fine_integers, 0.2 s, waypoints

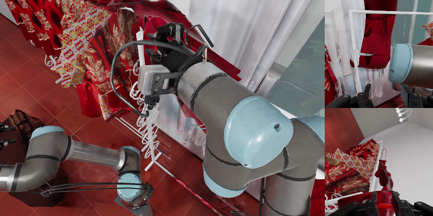R 184 193 2057, 54 80 -27, 41 2 91, 29. L -91 705 1598, 70 -60 -38, -65 -76 0, 54. Camera -127 -2 2360, 48 26 -83, 48 -88 0
18380,19298,205676,10706,21286,17944,2936,-9144,70496,159820,21802,-8048,14683,5391

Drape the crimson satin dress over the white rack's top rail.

18192,19617,205670,10460,21258,18042,33,-9143,70492,159827,21786,-8044,14695,5433
